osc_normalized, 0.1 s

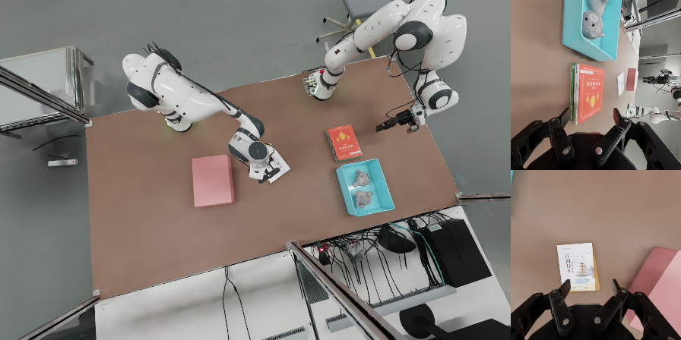R 495 -79 198, -2 8 -100, 33 -94 -8, 85. L 420 679 163, 5 -81 -58, 4 -58 82, 86. Camera 696 -162 1167, -20 5 -98, 24 97 0

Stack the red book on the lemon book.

done
